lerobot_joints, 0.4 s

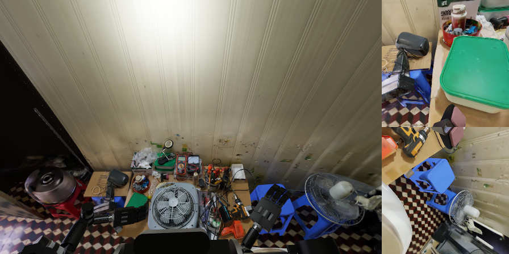R joints 95 -78 -132 -109 -91 86 63, 350 -470 397, 93 2 -37, 1 -100 -2, 117, tips -37 85 167, 68 210 227, 65 238 202, 64 257 170. L joints 50 62 136 33 53 69 159, 451 412 66, -23 -20 -95, -83 56 8, 117, tips -33 -93 161, 52 -217 211, 45 -243 186, 45 -260 153. Camera -48 -41 1521, 69 -2 -73, -4 -100 -1
{"right_j1.pos": 94.7, "right_j2.pos": -78.4, "right_j3.pos": -132.2, "right_j4.pos": -109.4, "right_j5.pos": -90.6, "right_j6.pos": 86.1, "right_j7.pos": 63.5, "right_grip.pos": 100, "right_thumb_x.pos": -36.7, "right_thumb_y.pos": 84.6, "right_thumb_z.pos": 167.0, "right_index_x.pos": 68.3, "right_index_y.pos": 210.3, "right_index_z.pos": 226.8, "right_middle_x.pos": 65.5, "right_middle_y.pos": 238.3, "right_middle_z.pos": 202.3, "right_ring_x.pos": 63.7, "right_ring_y.pos": 257.1, "right_ring_z.pos": 169.7, "left_j1.pos": 50.3, "left_j2.pos": 61.7, "left_j3.pos": 135.6, "left_j4.pos": 33.4, "left_j5.pos": 53.2, "left_j6.pos": 69.1, "left_j7.pos": 158.6, "left_grip.pos": 96, "left_thumb_x.pos": -32.8, "left_thumb_y.pos": -92.9, "left_thumb_z.pos": 161.5, "left_index_x.pos": 52.1, "left_index_y.pos": -217.1, "left_index_z.pos": 211.2, "left_middle_x.pos": 44.8, "left_middle_y.pos": -242.8, "left_middle_z.pos": 185.7, "left_ring_x.pos": 45.0, "left_ring_y.pos": -260.2, "left_ring_z.pos": 152.6}

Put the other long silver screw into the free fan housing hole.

{"right_j1.pos": 94.7, "right_j2.pos": -78.4, "right_j3.pos": -132.2, "right_j4.pos": -109.4, "right_j5.pos": -90.6, "right_j6.pos": 86.1, "right_j7.pos": 63.5, "right_grip.pos": 100, "right_thumb_x.pos": -37.4, "right_thumb_y.pos": 84.5, "right_thumb_z.pos": 166.8, "right_index_x.pos": 67.8, "right_index_y.pos": 210.2, "right_index_z.pos": 226.8, "right_middle_x.pos": 64.9, "right_middle_y.pos": 238.2, "right_middle_z.pos": 202.2, "right_ring_x.pos": 63.5, "right_ring_y.pos": 257.1, "right_ring_z.pos": 169.7, "left_j1.pos": 48.6, "left_j2.pos": 64.7, "left_j3.pos": 136.4, "left_j4.pos": 25.0, "left_j5.pos": 51.5, "left_j6.pos": 71.5, "left_j7.pos": 163.6, "left_grip.pos": 95, "left_thumb_x.pos": -32.2, "left_thumb_y.pos": -93.0, "left_thumb_z.pos": 161.8, "left_index_x.pos": 52.2, "left_index_y.pos": -217.1, "left_index_z.pos": 211.2, "left_middle_x.pos": 45.1, "left_middle_y.pos": -242.6, "left_middle_z.pos": 185.5, "left_ring_x.pos": 44.6, "left_ring_y.pos": -260.0, "left_ring_z.pos": 152.5}
